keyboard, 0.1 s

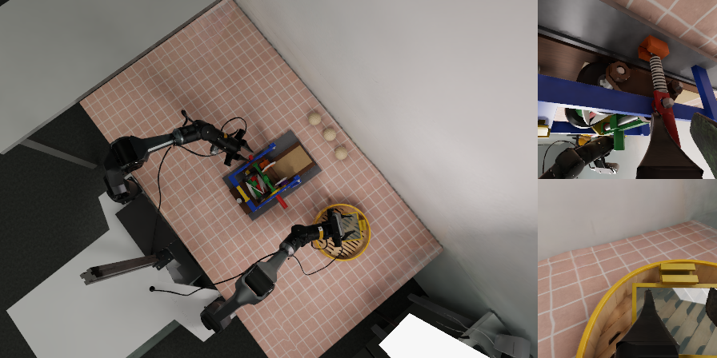R 310 1322 19, 91 37 18, 19 2 -98, 51. L -79 1286 280, 63 73 -24, 41 -5 91, 29. Camera 1400, 0 99 14, 100 0 0

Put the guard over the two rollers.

R> x1
